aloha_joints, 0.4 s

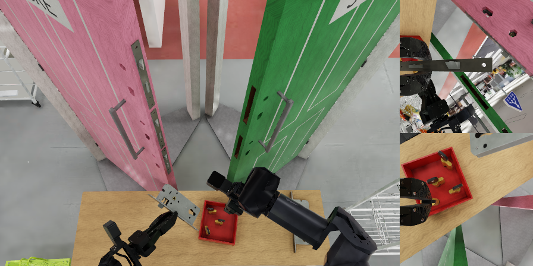R joints -48 -29 67 -90 -41 77 10, 425 -115 -40, 10 15 -98, 84 -55 0, 6. L joints 18 33 -18 -103 65 11 -19, 385 84 53, 68 -69 -24, -33 -58 74, 20. Camera 149 -3 1148, 44 -1 -90, -4 -100 0
[0.317, 0.578, -0.323, -1.790, 1.131, 0.195, -0.338, 0.21, -0.846, -0.512, 1.173, -1.571, -0.712, 1.343, 0.182, 0.07]

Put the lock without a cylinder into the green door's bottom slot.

[0.319, 0.577, -0.323, -1.793, 1.132, 0.194, -0.336, 0.00, -0.821, -0.465, 1.237, -1.424, -0.656, 1.222, 0.215, 0.00]
